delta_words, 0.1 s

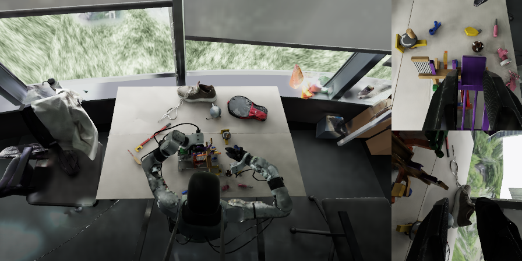R 178 915 360, -76 39 53, -21 -91 36, 25. L 53 901 367, 75 66 -2, 0 -2 -100, 21. Camera 1154, 2 89 46, 100 -2 0

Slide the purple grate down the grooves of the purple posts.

R left 25 up 13 near 3 tipaway 4 ccw 9 tipright 6 L up 1 tipaway 0 close 21
